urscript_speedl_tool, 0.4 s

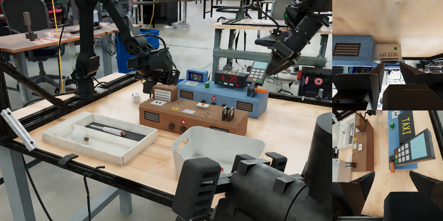R 340 265 963, -54 84 7, 52 27 81, 79. L -3 356 1153, 46 57 68, -84 4 54, 32. Camera 426, 0 38 92, 100 1 0

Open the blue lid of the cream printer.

speedl(in_tool([0.000, 0.000, 0.000, 0.00, 0.00, 0.00]), a=5) # right
rq_move(1) # right
speedl(in_tool([-0.044, 0.002, -0.010, -0.01, 0.32, -0.01]), a=5) # left
rq_move(161) # left
